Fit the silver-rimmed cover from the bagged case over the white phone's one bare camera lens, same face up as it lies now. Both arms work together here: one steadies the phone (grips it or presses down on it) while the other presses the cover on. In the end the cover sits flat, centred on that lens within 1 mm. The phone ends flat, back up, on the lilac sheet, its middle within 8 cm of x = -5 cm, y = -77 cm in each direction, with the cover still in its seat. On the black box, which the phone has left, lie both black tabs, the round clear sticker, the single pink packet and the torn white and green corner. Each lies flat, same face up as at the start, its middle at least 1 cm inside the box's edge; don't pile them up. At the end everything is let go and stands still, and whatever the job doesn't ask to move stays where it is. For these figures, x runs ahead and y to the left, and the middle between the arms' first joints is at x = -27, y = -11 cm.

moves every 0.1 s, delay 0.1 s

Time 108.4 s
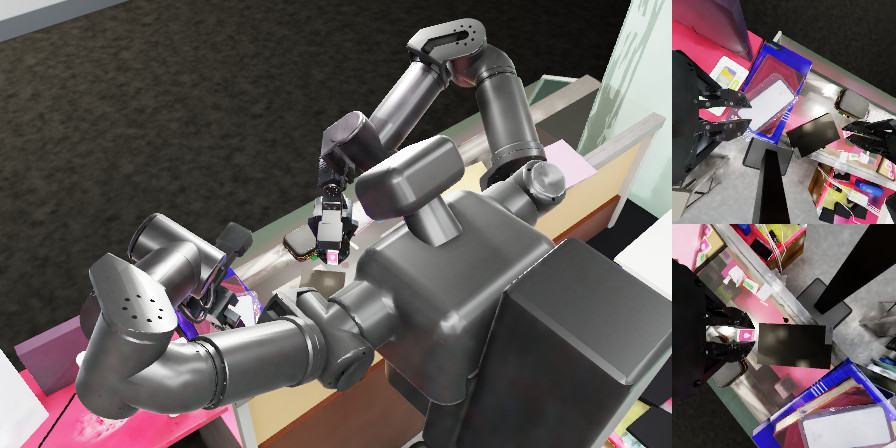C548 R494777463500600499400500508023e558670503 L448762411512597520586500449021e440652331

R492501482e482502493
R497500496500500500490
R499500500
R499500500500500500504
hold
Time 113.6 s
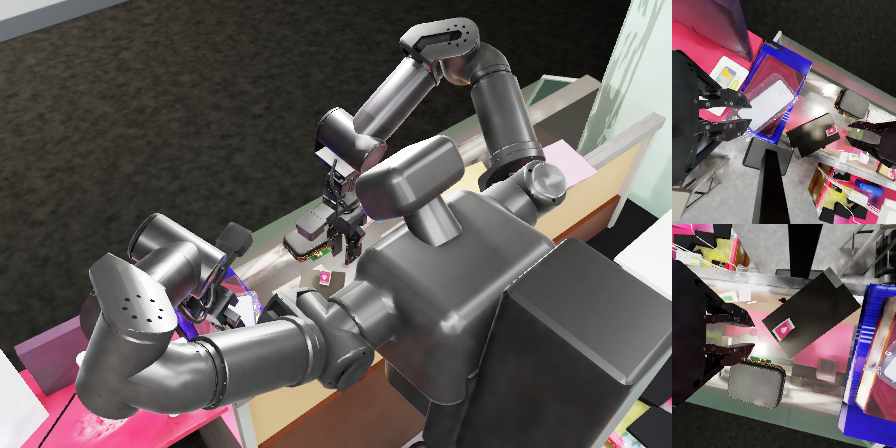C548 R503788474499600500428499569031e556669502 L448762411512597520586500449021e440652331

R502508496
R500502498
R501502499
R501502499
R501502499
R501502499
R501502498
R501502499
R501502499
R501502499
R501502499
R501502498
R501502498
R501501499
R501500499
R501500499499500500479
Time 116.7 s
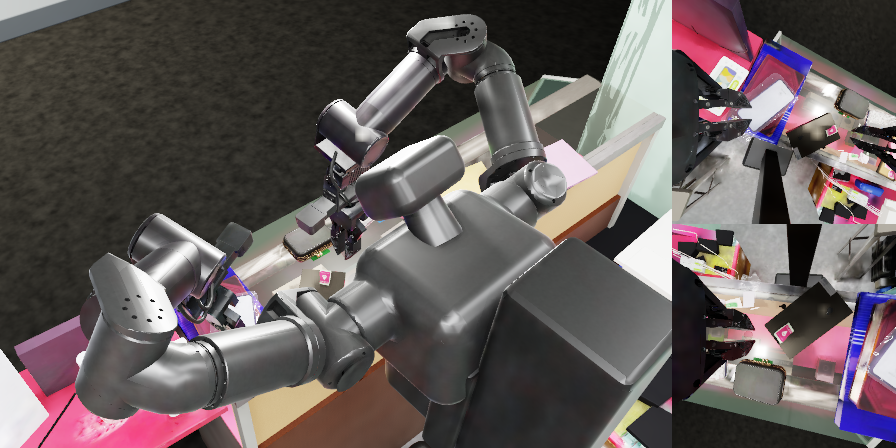C548 R503778473499600499428500569018e559666502 L448762411512597520586500449021e440652331

hold
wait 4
R498500498e498501500
R494501491500502501500e491502498
R488503482500504502500e482505496
R484503474500505501500e474508493
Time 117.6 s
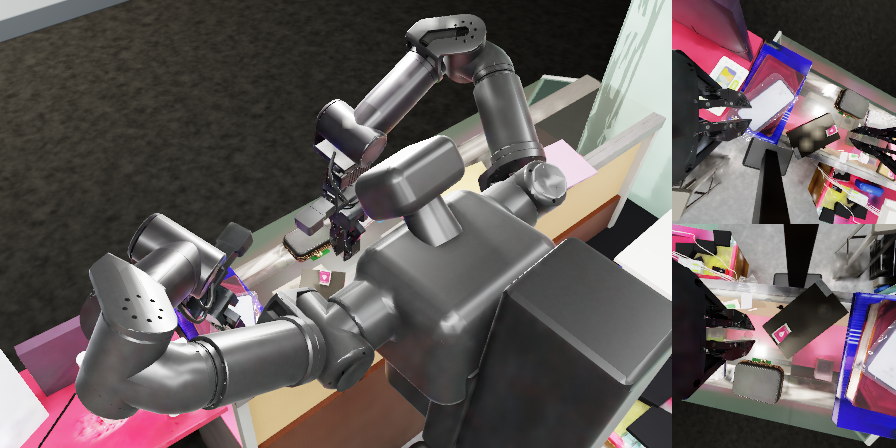C548 R501778470498600500430499572018e555667501 L448762411512597520586500449021e440652331

R483502467500506501500e469511491
R483500462500506500500e468513490
R487499460500504499500e470513489
R490497462499503499500e474512489
R494497469e480510491
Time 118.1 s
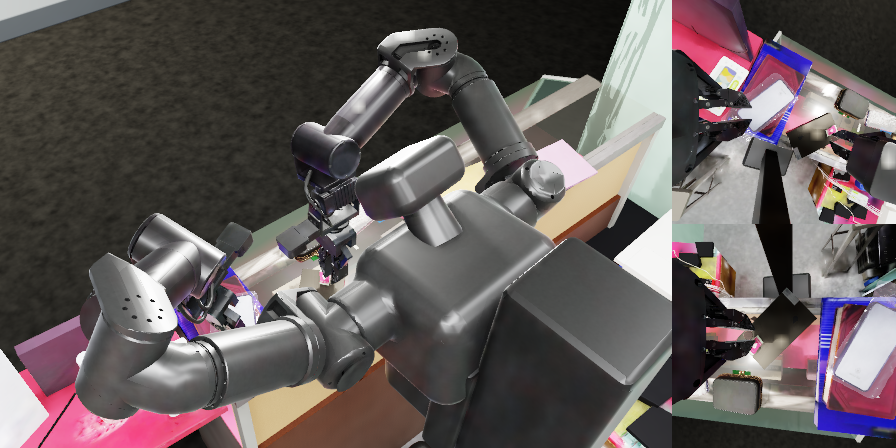C548 R496777452499600500437499578018e543671497 L448762411512597520586500449021e440652331

R495498481499501500500e488507494
R498499491e494504497
R498500498
hold
hold
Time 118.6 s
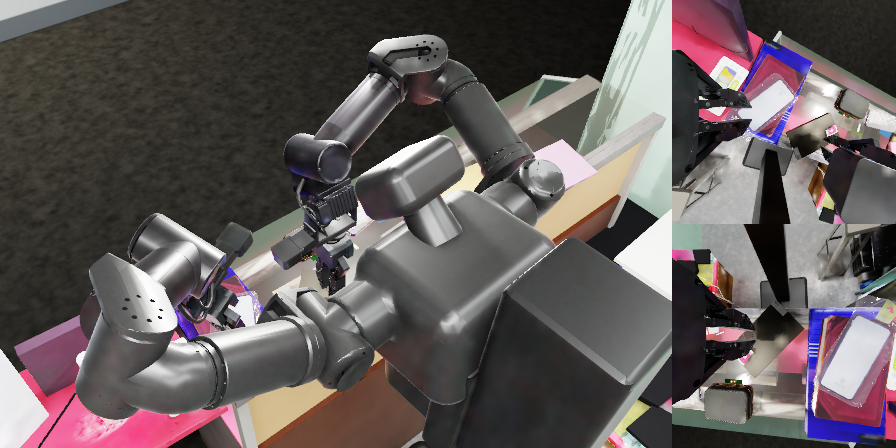C548 R494776447499600499438500578018e539674495 L448762411512597520586500449021e440652331

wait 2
R500506500
R500511500
R501514500
R501513500
R500511500
R500509500
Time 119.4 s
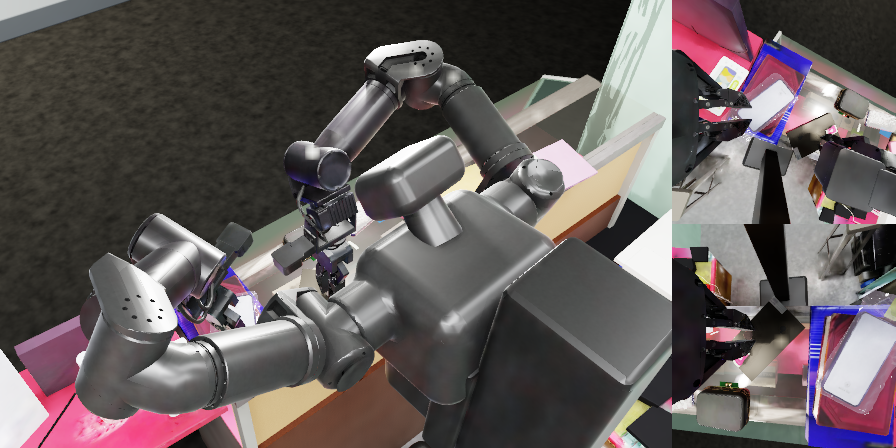C548 R494782447499600499438500578018e538677495 L448762411512597520586500449021e440652331

R500507500e498512502
R500506500e498512502
R500504499500501499514
R500502500500501500510
R500501501500500500507
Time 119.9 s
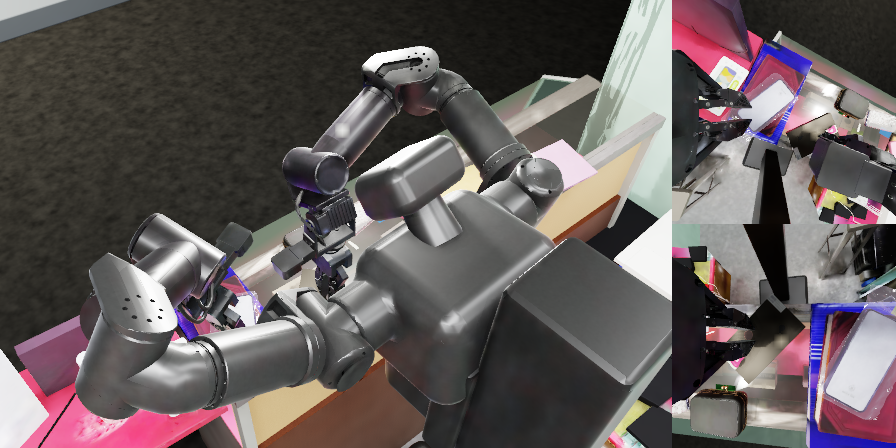C548 R494784447499600499438500579026e538680496 L448762411512597520586500449021e440652331

hold
hold
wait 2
R500494500
R500488500
R499484500
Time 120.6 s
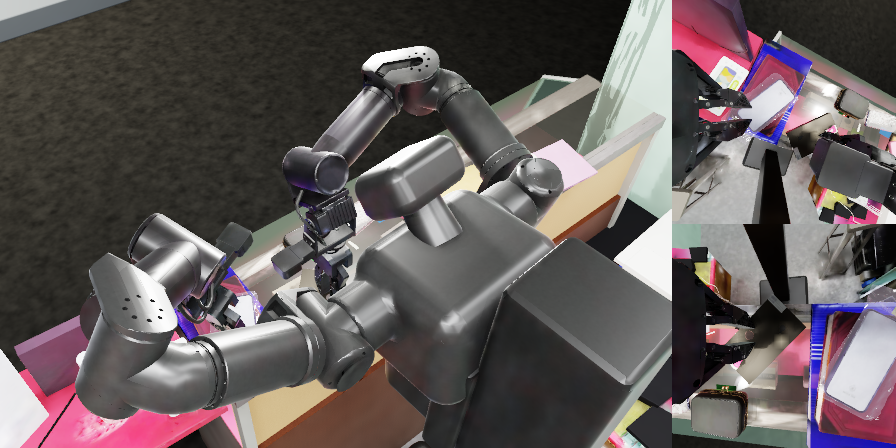C548 R494782447500600499438501579027e538679496 L448762411512597520586500449021e440652331

R500483500
R500487501
R499493501
R500498500
hold
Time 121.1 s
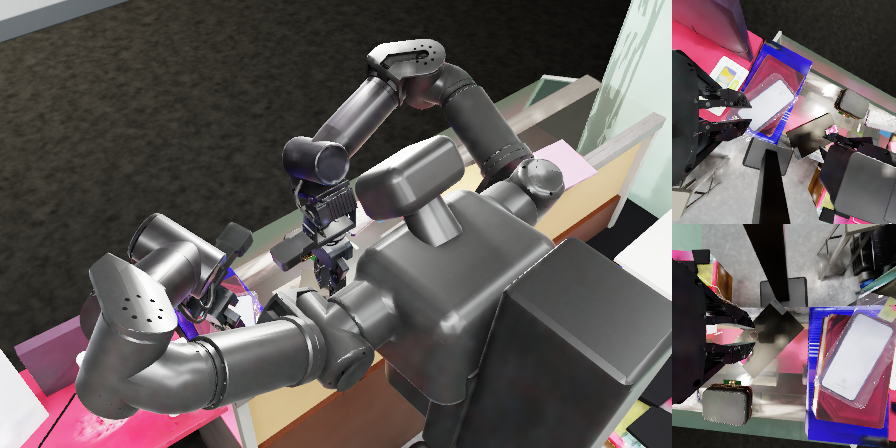C548 R494778447499600499438500579027e539676496 L448762411512597520586500449021e440652331

hold
R500499498500501501500e501499501
R501500493498506502500e506500504
R502502490495514504500e514502510
R504502491495521504500e521504514
R509502497496527503500e525505515
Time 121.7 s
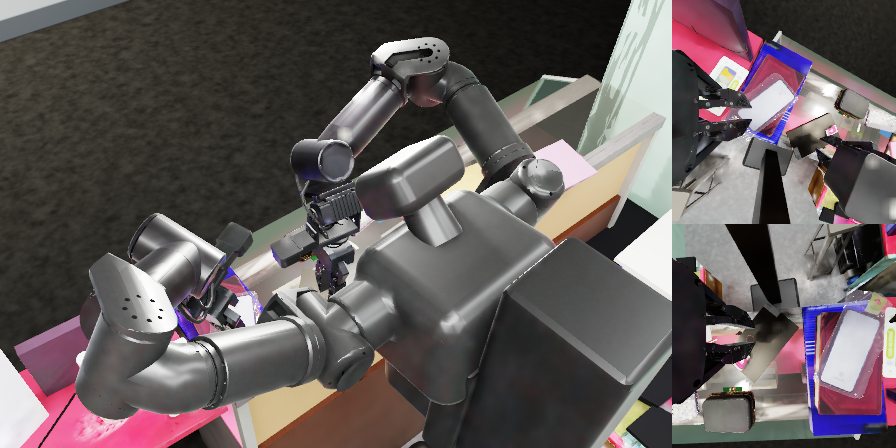C548 R494777444494600495454502589027e544677499 L448762411512597520586500449021e440652331

R514502503498530500500e527506515
R521503511500531496500e527507514
R524504514502529494500e524506512
R525504514503524493500e520505509
R519503509502514495500e513503505
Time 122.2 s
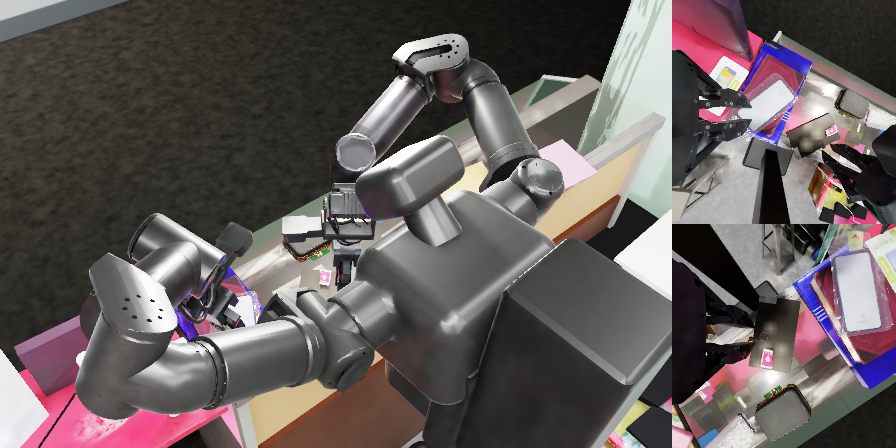C548 R503778449497600499504501600027e554679504 L448762411512597520586500449021e440652331

R509502503501505498500e506502502
R503501500
hold
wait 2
R501506500
R500512500
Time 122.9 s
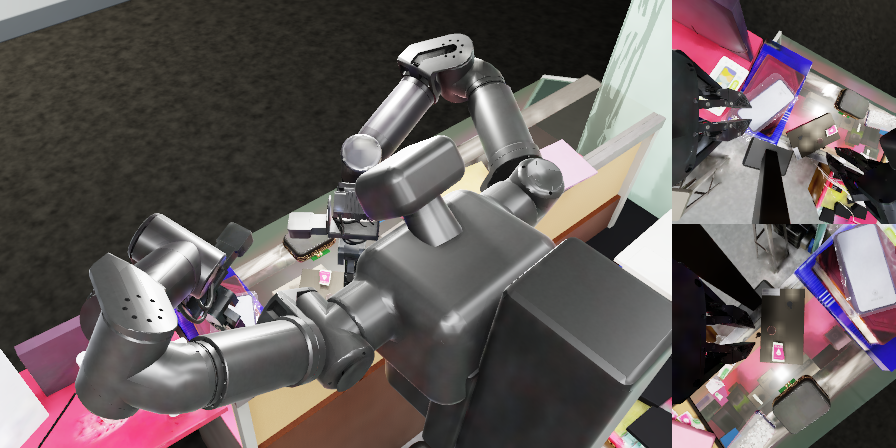C548 R505779450499600500508500600027e556680506 L448762411512597520586500449021e440652331

R501516499
R500513499
R500513500
R499514501
R500514500
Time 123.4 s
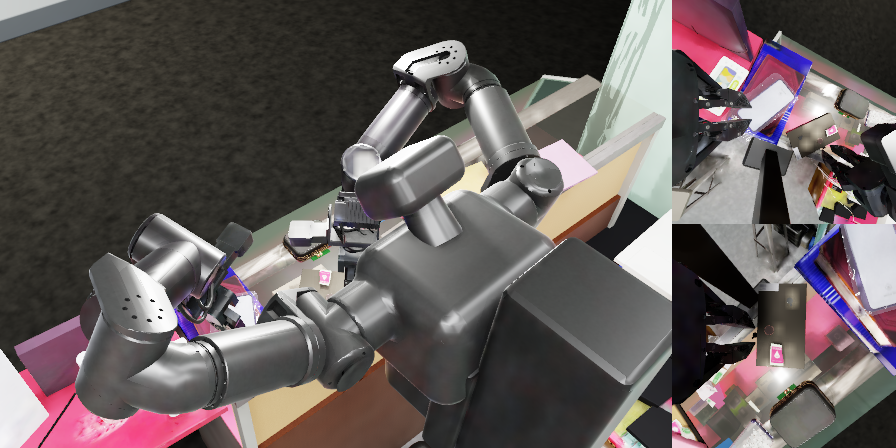C548 R506786450499600500508500600027e555684506 L448762411512597520586500449021e440652331

R500511500
R500509500
R500505501500500500480
R500502501500500500480
R499500501500500500485
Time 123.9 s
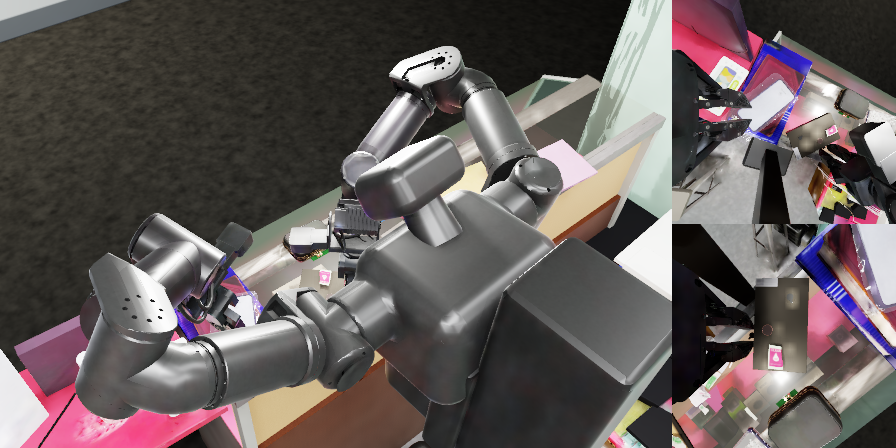C548 R506789449499600500508500600014e554687506 L448762411512597520586500449021e440652331

R499501502500500500494
R499501502500500500494
R499501502501501500494
R500495502
R500489501
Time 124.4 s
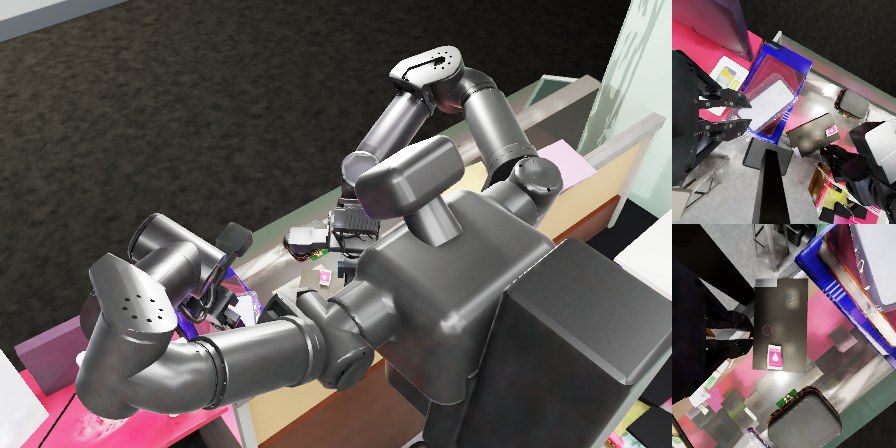C548 R506789449499600500509500600014e555686506 L448762411512597520586500449021e440652331

R499484500
R498483501
R499483501
R499483501
R498484501
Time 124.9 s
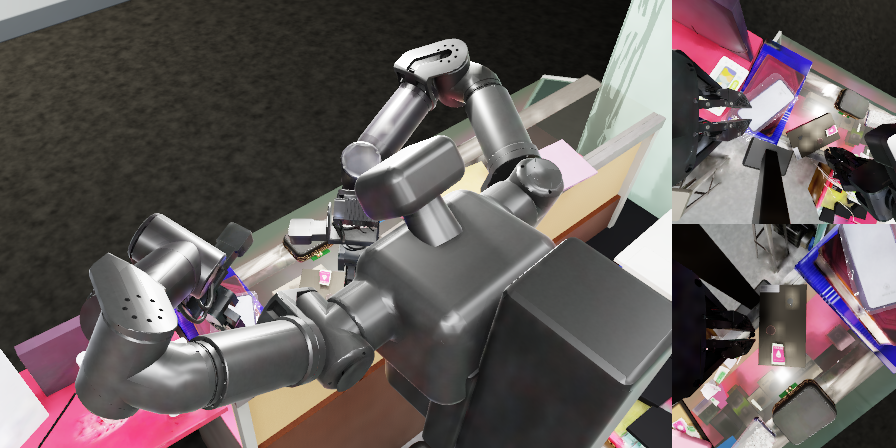C548 R506781449500600500509500600014e556682506 L448762411512597520586500449021e440652331

R498487501
R499492500
R500497500
hold
hold
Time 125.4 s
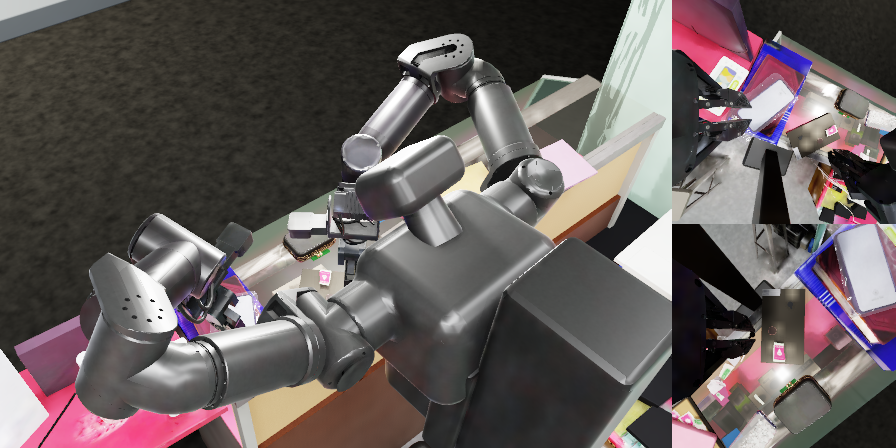C548 R506778449499600500509500600014e554681504 L448762411512597520586500449021e440652331

hold
R492499494500498500490e490503497
R477501479500494500490e469513490
R465502462500492500490e453523483
R471501461498493500490e459522483
R486500477498497500490e480512491
R496500494
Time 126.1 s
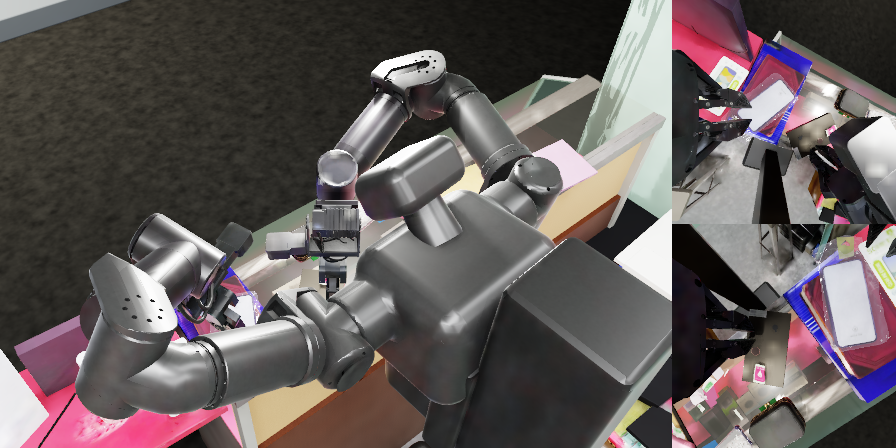C548 R495778437499600500499500600014e543686500 L448762411512597520586500449021e440652331

hold
hold
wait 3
R500505500
R500509500
R501512500
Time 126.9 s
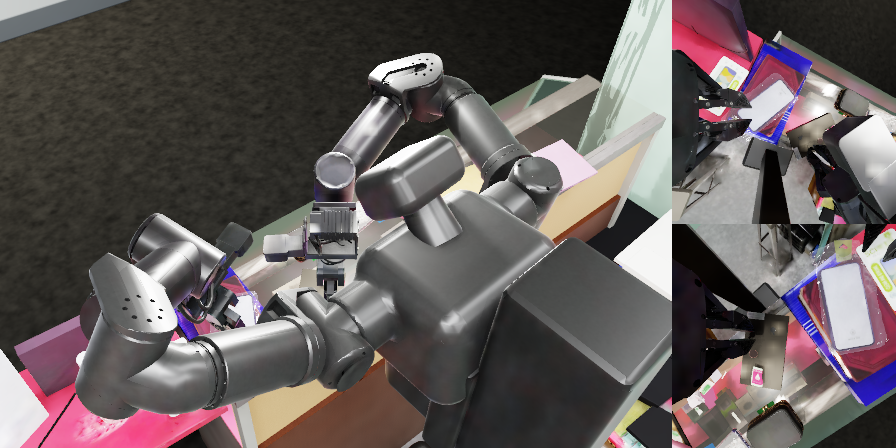C548 R495780437499600500500500600014e542688500 L448762411512597520586500449021e440652331

R501511500
R501508500e501513501
R501506500e501513501
R500506499
R500503500500500500514
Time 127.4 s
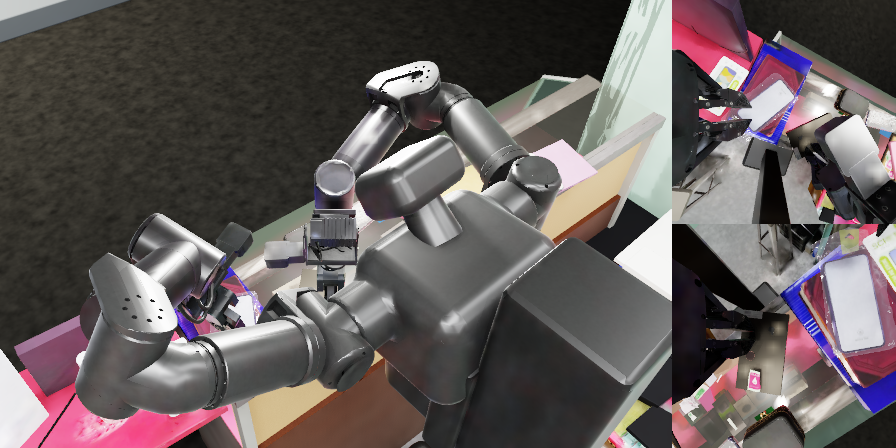C548 R495783437499600500500500600014e542692500 L448762411512597520586500449021e440652331

R500501501500499500512
R501501500500499500510
hold
hold
hold
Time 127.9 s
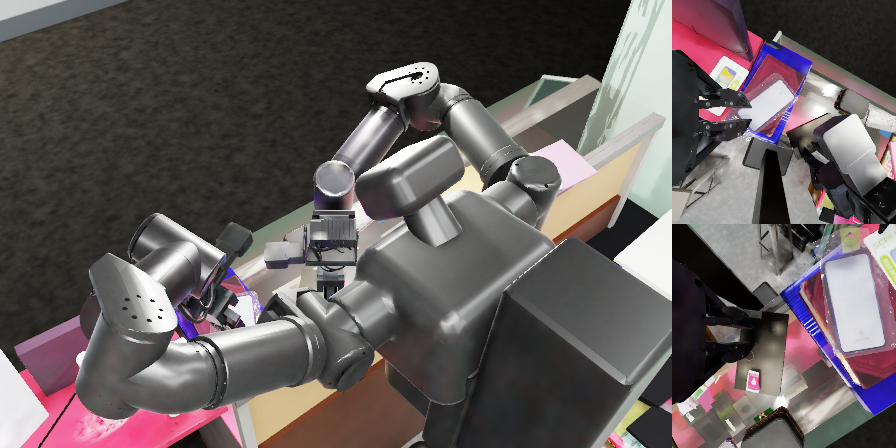C548 R495784437499600500500500600024e542692500 L448762411512597520586500449021e440652331

hold
R501494500
R501488500
R499484501
R498483501
R499486501
R499493501
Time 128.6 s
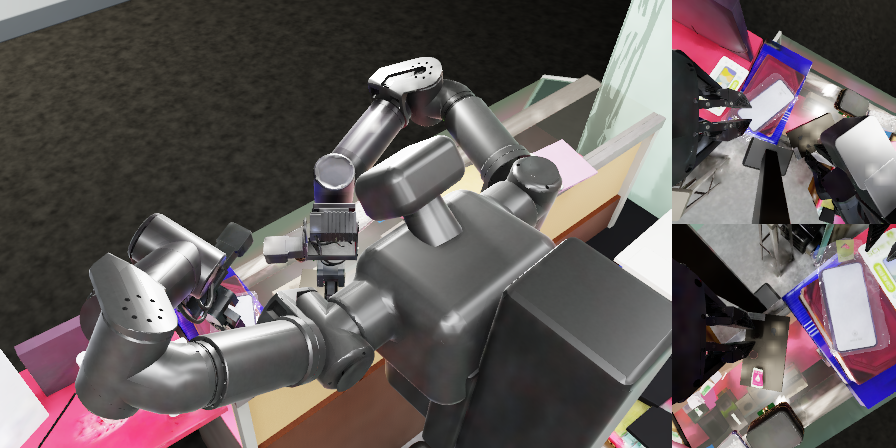C548 R495778437499600500499500600024e542689500 L448762411512597520586500449021e440652331

R500497501
hold
hold
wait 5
R501501505500501500500e503499502
R504502519501505499500e512496506
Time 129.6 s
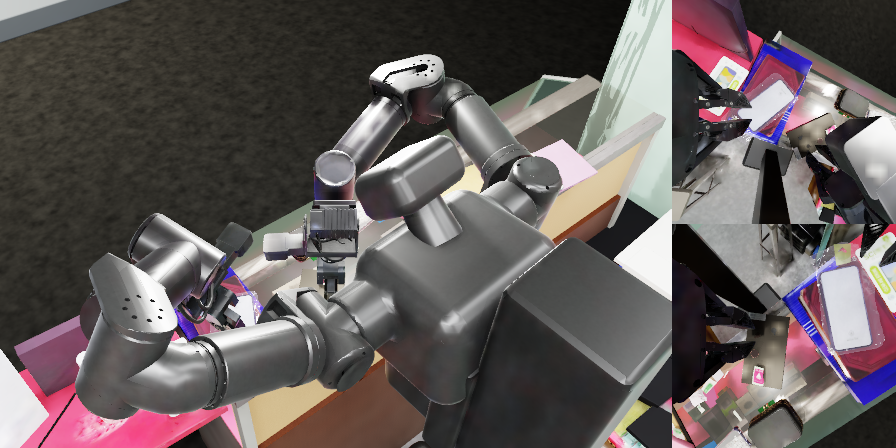C548 R495777437499600500500500600024e545688501 L448762411512597520586500449021e440652331

R510503537503509499500e524493512
R517503552505513499500e537490516
R524503561505516499500e548488517
R532502566504519499500e557488516
R538500564503521499500e564489512
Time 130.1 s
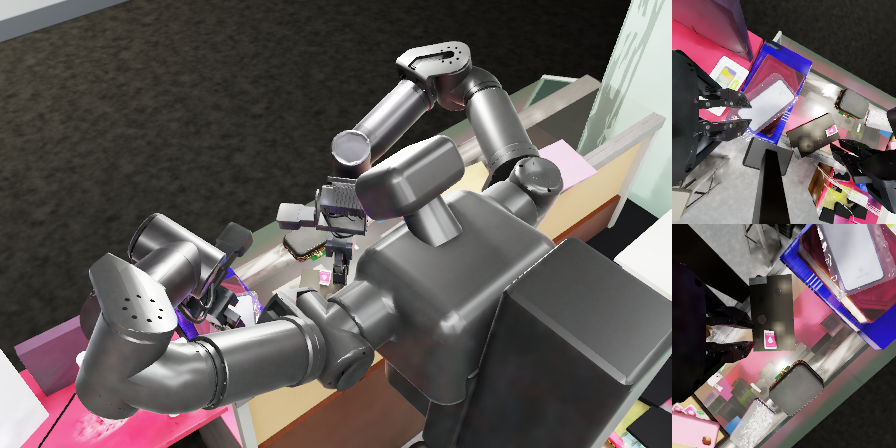C548 R504778462502600506522494597024e563684507 L448762411512597520586500449021e440652331

R542499559502523500500e568492507
R543500550500523501500e569495502
R543500539499521501500e567499496
R540500528498520502500e562503492
R533501519497518503500e555506489
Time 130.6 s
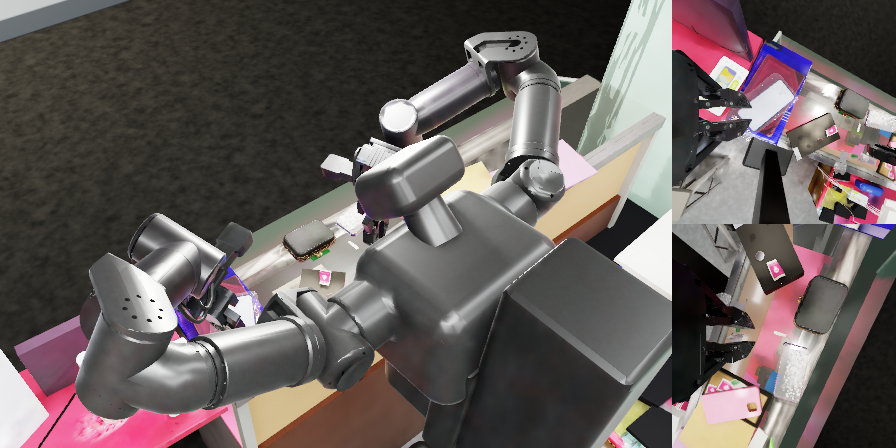C548 R525778485503600505557494582024e593682508 L448762411512597520586500449021e440652331

R526502511496514503500e545508488
R519502506497510503500e533507490
R511501503498506502500e520505493
R504500501499503501500e508502497
hold
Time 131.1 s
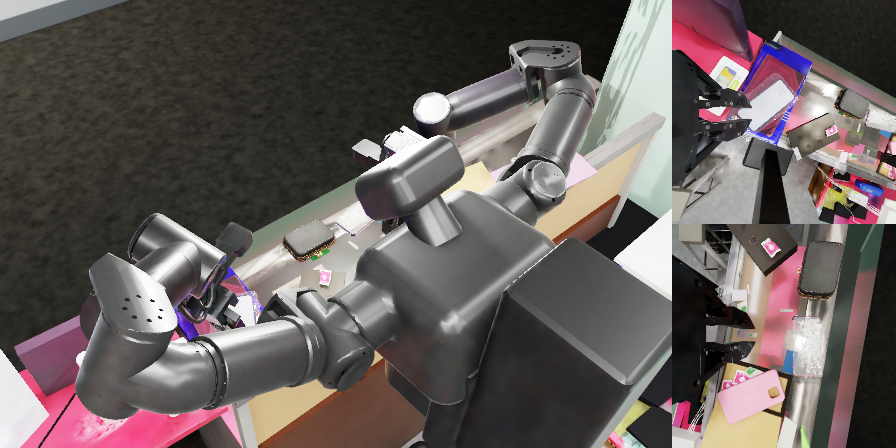C548 R533778489499600500569500573024e610685505 L448762411512597520586500449021e440652331

hold
hold
hold
R500507500
R499512500
R500516499
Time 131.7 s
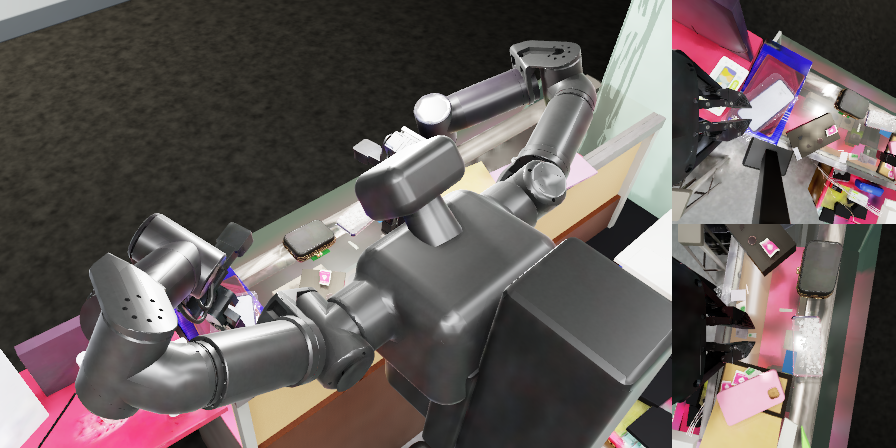C548 R533780489498600500569501572024e609685505 L448762411512597520586500449021e440652331

R500513500
R501513500
R500515501
R501515500
R501511500
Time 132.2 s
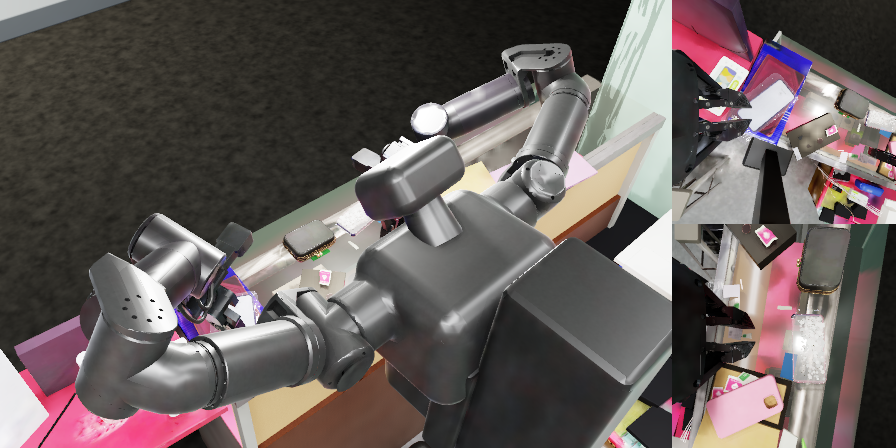C548 R532787488498600500569501572024e607686506 L448762411512597520586500449021e440652331

R501509500
R501505501501500499483
R501503501500500499483
R500501500500500500487
hold
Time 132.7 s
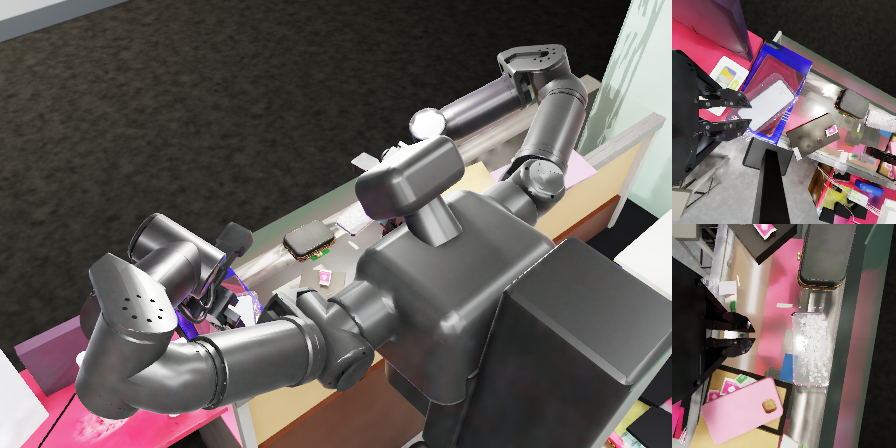C548 R532789488499600500569501572007e606687506 L448762411512597520586500449021e440652331

hold
hold
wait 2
R501495500
R501489500
R500484501
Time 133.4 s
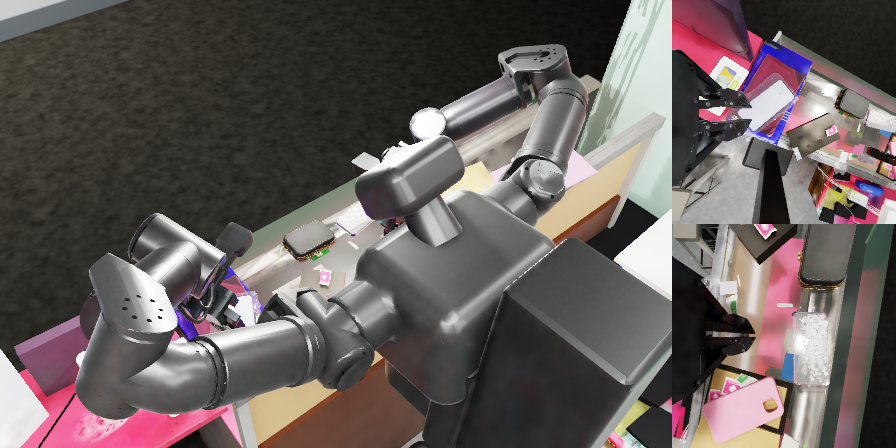C548 R533787488500600500569500572005e607687506 L448762411512597520586500449021e440652331

R498483502
R497483501
R497483500
R498483501
R498486501
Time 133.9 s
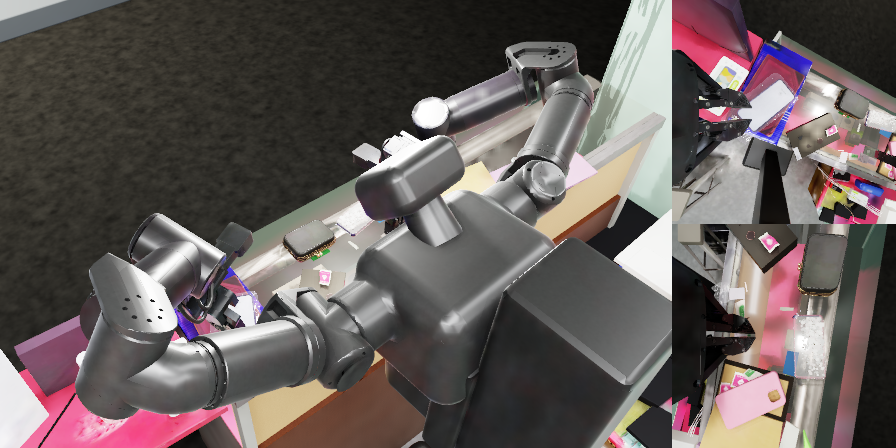C548 R533780488500600500569500572005e609685505 L448762411512597520586500449021e440652331

R498491501
R498496501
R499498500
R499498500
R499498500
R499498500
hold
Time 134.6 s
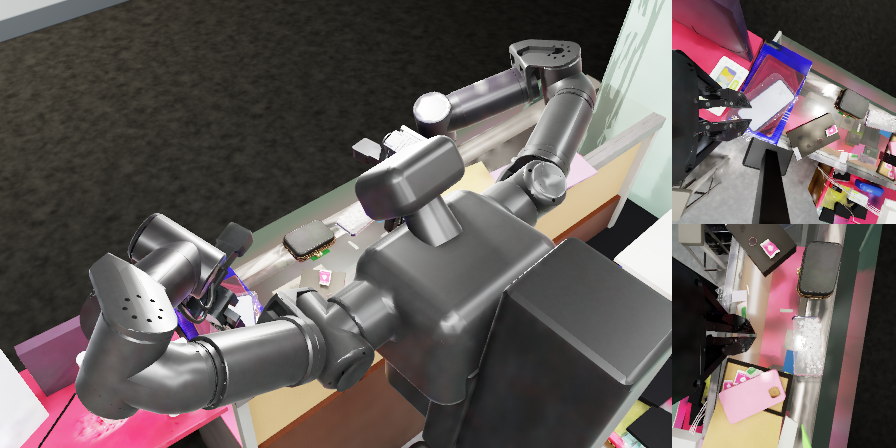C548 R533778489499600500569500572005e610684505 L448762411512597520586500449021e440652331

hold
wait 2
R500500500500500500520
R500500500500500500520
R500500500500500500516
R500500500500500500506
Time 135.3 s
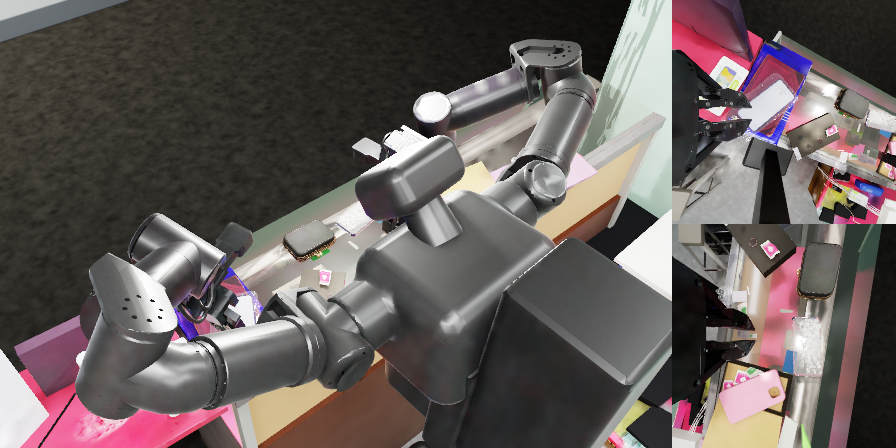C548 R533778488499600500569500572023e609684505 L448762411512597520586500449021e440652331

hold
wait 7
R500513500e494500503
R500535500500499500500e485500506
R504542499500498499500e482501507
R506525499e489501504
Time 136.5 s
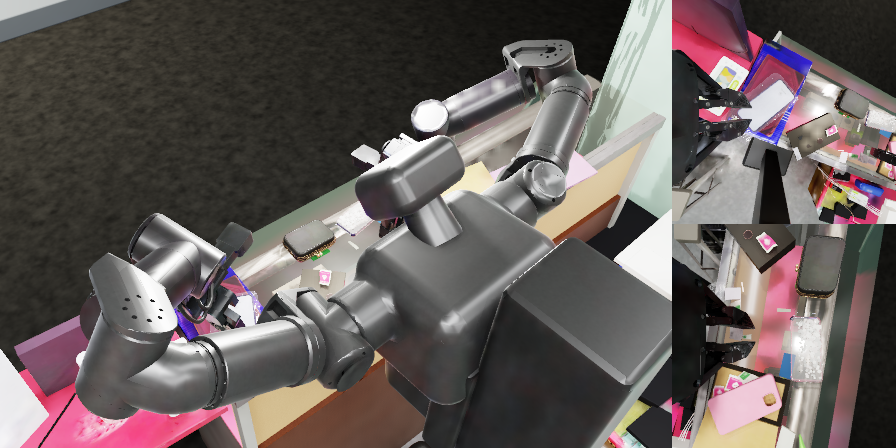C548 R532787489498600501568501574024e607684506 L448762411512597520586500449021e440652331

R504508499
R501502501
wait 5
R500501501
R501500501
R501500501500500499483
R501500501500500499483
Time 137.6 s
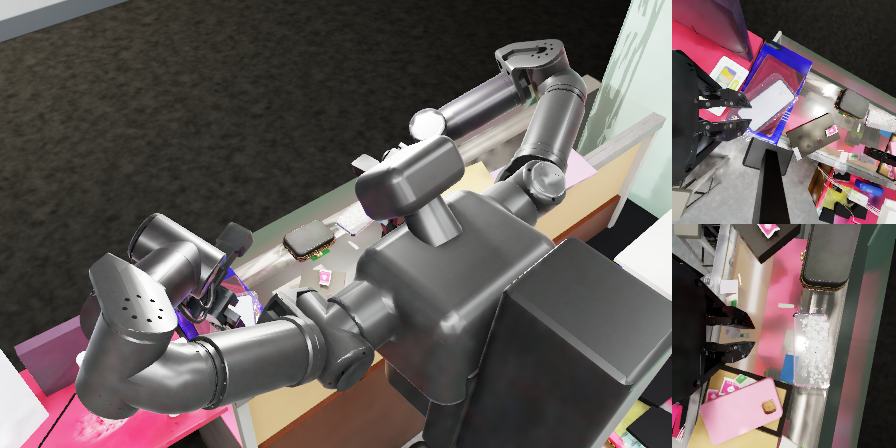C548 R533789488499600500568500574021e605684506 L448762411512597520586500449021e440652331

R500500500500500500487
hold
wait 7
R500499502
R499497503
R498491503
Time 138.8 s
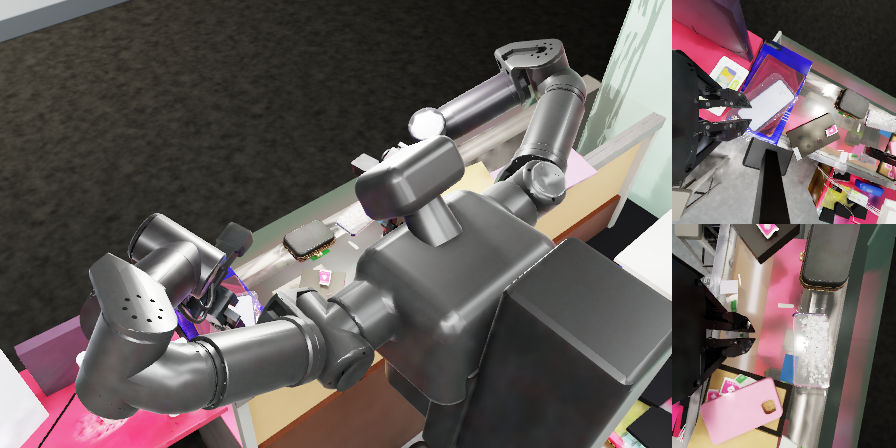C548 R533789489499600500568500573010e605684506 L448762411512597520586500449021e440652331

R498486501
R497483502
R498483501
R498483500
R498483500
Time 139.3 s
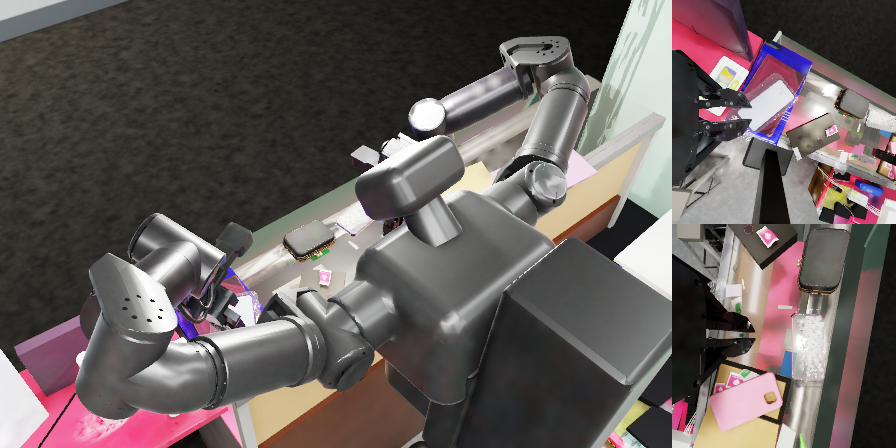C548 R533782489500600500568500573010e606682505 L448762411512597520586500449021e440652331

R498482500
R498488500
R498494500
R499498499
R499498499
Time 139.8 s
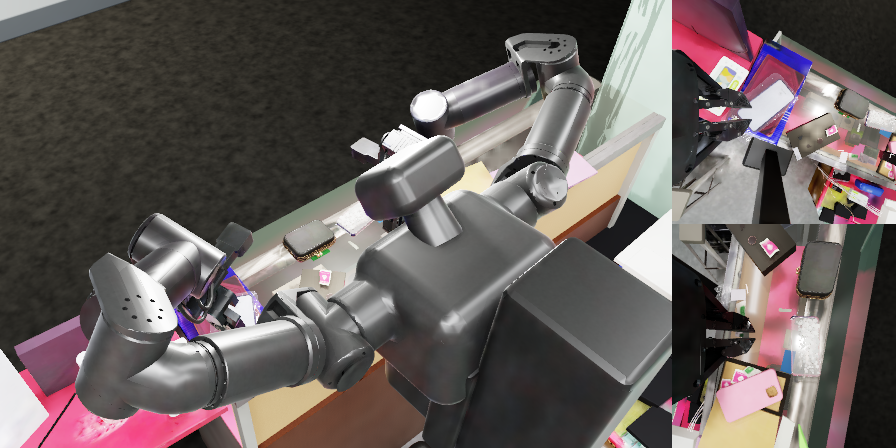C548 R532778489499600500568500573010e607680505 L448762411512597520586500449021e440652331

R499498499
R499498499
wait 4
R499500501500499499500e497499501
R494500503502496498500e488497504
R486500507503493497500e475494507
R478500505504488497500e461492509
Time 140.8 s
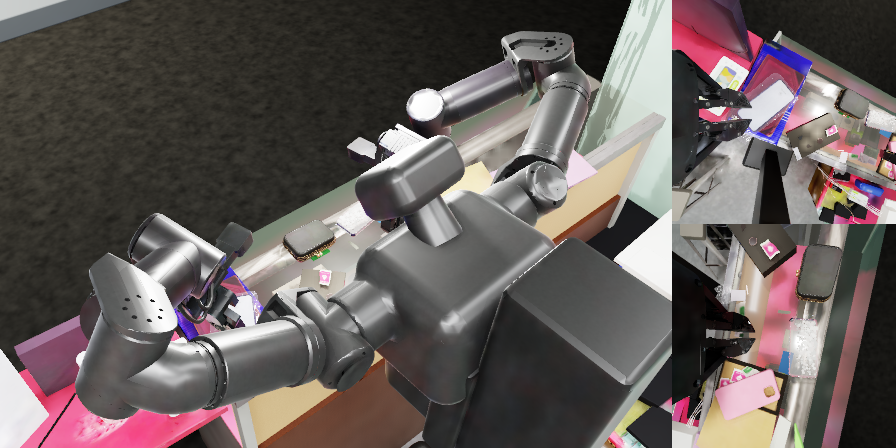C548 R530777490501600503564497577010e600679506 L448762411512597520586500449021e440652331

R468500501505485497500e450493510
R458501493504482496500e439496508
R450502483503480497500e431502505
R444502469501479499500e429507499
R442503456498478500500e429512493
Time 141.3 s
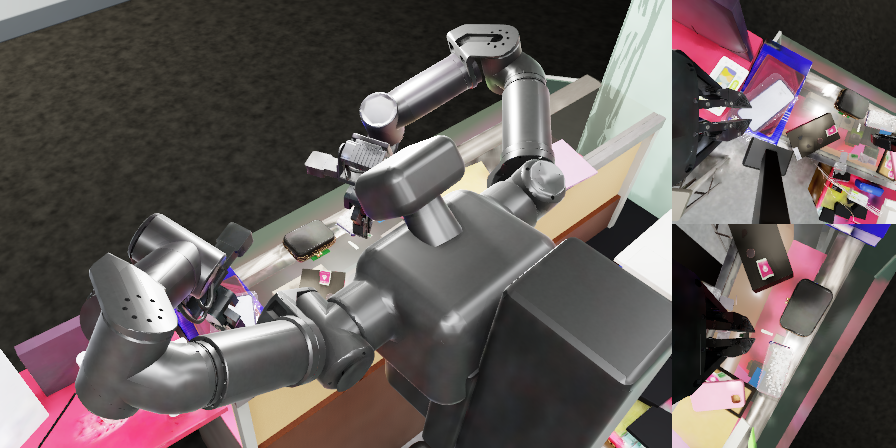C548 R509777485504599510536489593010e573678508 L448762411512597520586500449021e440652331

R444503445496479500500e430516488
R449503437495481501500e436519483
R456501435494483501500e445519481
R466500440494485501500e455518481
R475499452495489501500e468514484
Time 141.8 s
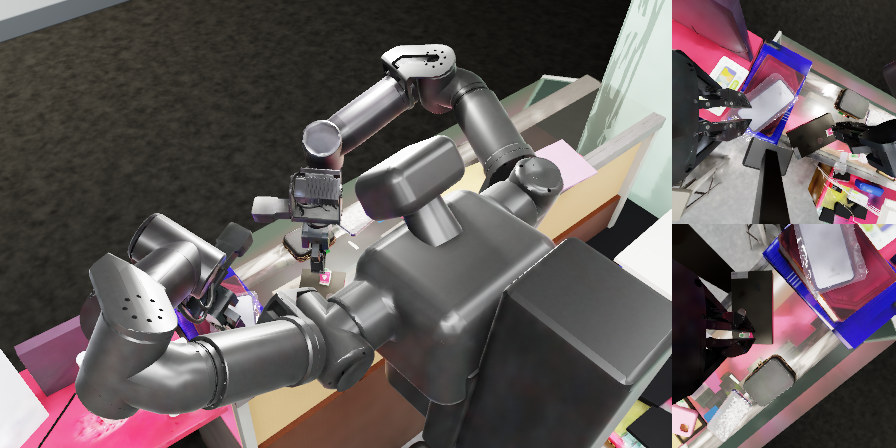C548 R485777456500600503505497600010e546685502 L448762411512597520586500449021e440652331

R486499470496494501500e481509490
R494500487e493504496
R498501497
hold
hold
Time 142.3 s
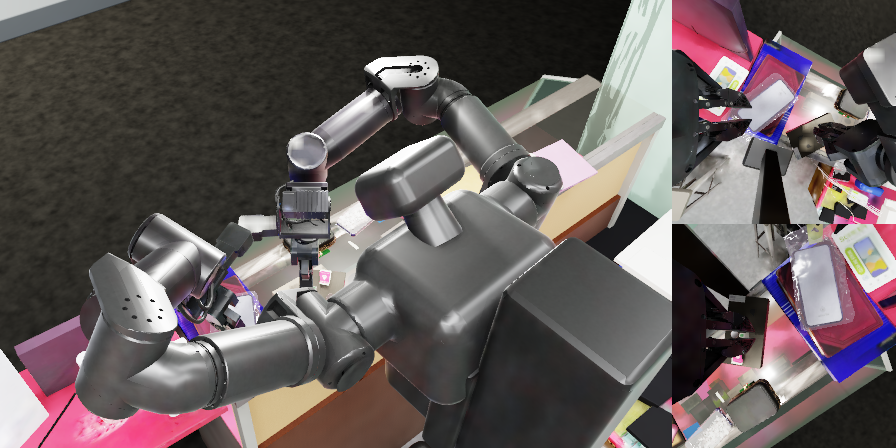C548 R482777448499600500500500600010e539688498 L448762411512597520586500449021e440652331

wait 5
R500506500
R500512500
R501515499
R502515500
R501511500
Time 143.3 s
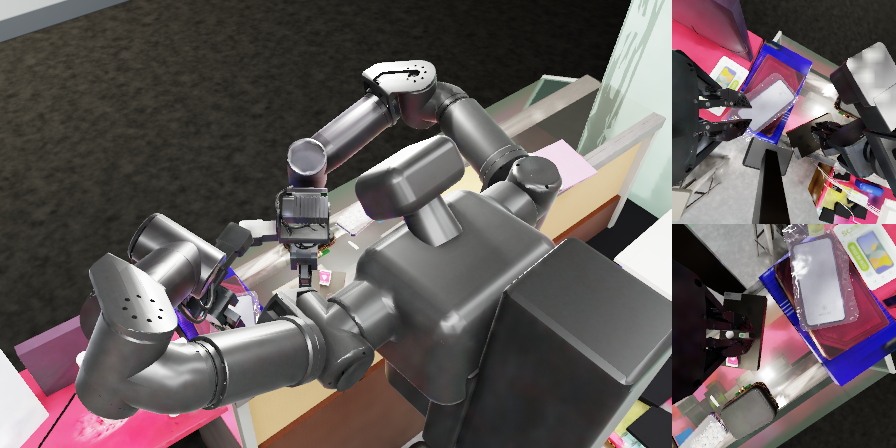C548 R482782448499600500499500600010e539691498 L448762411512597520586500449021e440652331

R501508500
R500504500500500500509e501510501
R501502500500500500509e501509501
R501500499500501500507
hold
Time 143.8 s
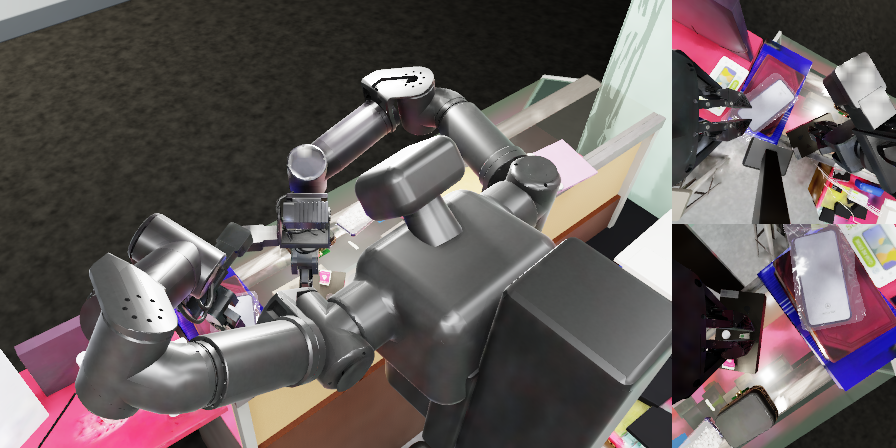C548 R482784448499600500500500600018e539694498 L448762411512597520586500449021e440652331

hold
hold
hold
R500494500
R500488501
R499484501
